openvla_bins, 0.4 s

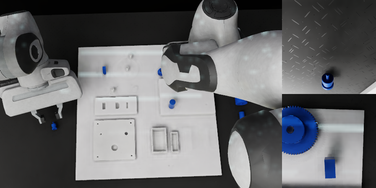R 157 -82 1016, 0 33 94, 100 -6 2, 28. L -243 60 1000, 20 88 43, 96 -26 9, 31. Camera 1006, 0 -33 -95

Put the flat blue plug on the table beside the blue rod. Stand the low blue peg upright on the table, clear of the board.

128 130 137 127 127 125 98 129 133 131 128 128 128 101
